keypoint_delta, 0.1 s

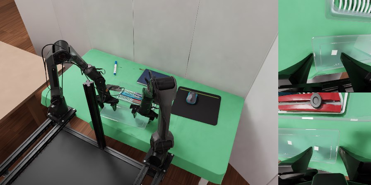R 19 1034 790, -13 99 5, 93 15 -34, 79. L -184 1035 874, 15 99 -6, 92 -16 -35, 79. Camera 1054, 0 72 69, 100 0 0

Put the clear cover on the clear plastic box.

R491502509496500501504501495 L511501498502500497493500502
